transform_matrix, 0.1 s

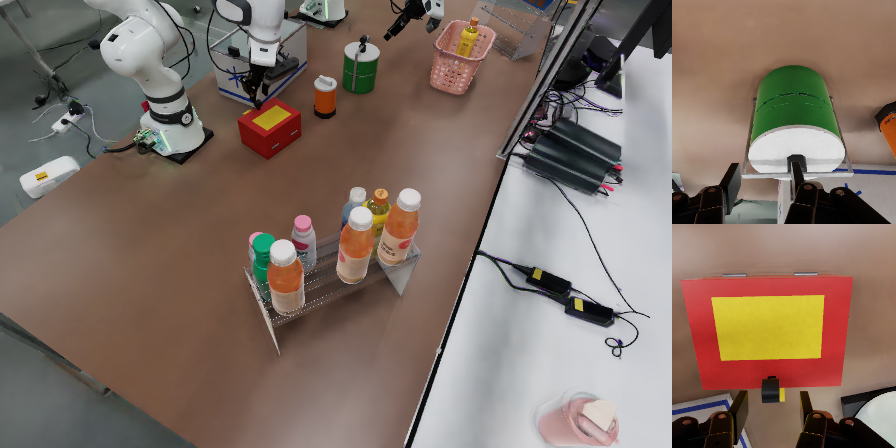R 209 -352 166, -24 3 -97, -21 -98 2, 46. L 438 148 213, -57 -4 -82, 12 -99 -3, 46. Camera 867 -1152 877, -24 54 -81, 88 47 5
right matrix: 0.948 -0.211 -0.238 0.209 -0.210 -0.977 0.029 -0.352 -0.239 0.022 -0.971 0.166; gripper: 0.046
left matrix: 0.815 0.119 -0.567 0.438 0.115 -0.992 -0.043 0.148 -0.568 -0.030 -0.823 0.213; gripper: 0.046

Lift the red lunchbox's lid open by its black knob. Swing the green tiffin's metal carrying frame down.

right matrix: 0.948 -0.191 -0.253 0.205 -0.186 -0.982 0.047 -0.346 -0.257 0.003 -0.966 0.167
left matrix: 0.751 0.118 -0.650 0.413 0.087 -0.993 -0.080 0.126 -0.655 0.003 -0.756 0.224
